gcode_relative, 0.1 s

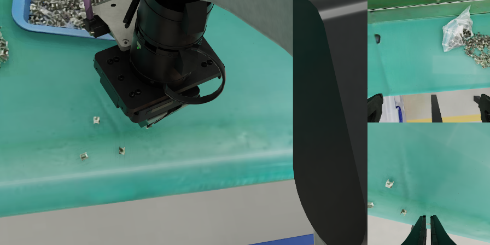R 318 -135 34, -12 -2 -99, 43 -90 -3, 4. L 275 277 316, 49 1 -87, 2 -100 -1, 90. Camera 3 3 714, 40 -23 -89, -9 -97 21

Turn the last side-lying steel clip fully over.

T1 G91 G1 X0.4 Y0.5 Z-4.5 A0.1 B-0.1 C0.3 S0.0
